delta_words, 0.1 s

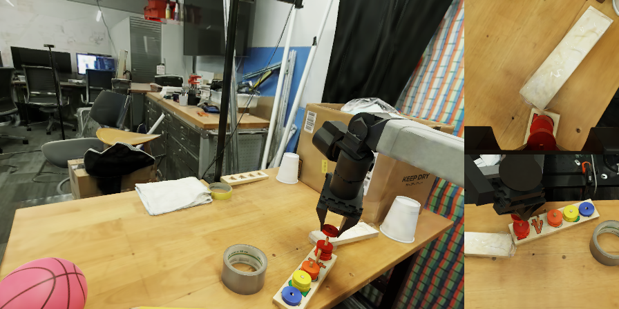R 252 317 483, 13 92 38, 90 6 -44, 30. Camera 409, 3 32 95, 100 -10 0

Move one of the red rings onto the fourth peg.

R left 9 up 27 near 9 tipaway 5 tipleft 3 close 10
